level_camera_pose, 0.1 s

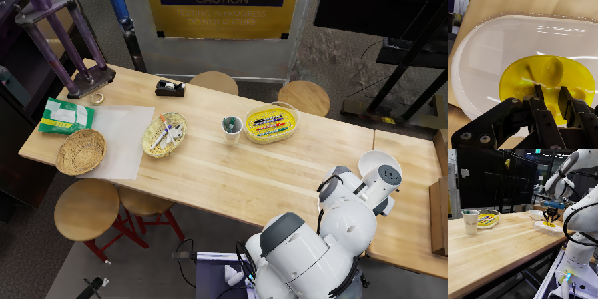R 471 1140 344, 0 100 0, -11 0 99, 23. Camera 1202, 0 88 47, 100 0 0
R618785336500600500489500599023

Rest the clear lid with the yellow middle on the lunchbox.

R612770346499600500485500599000
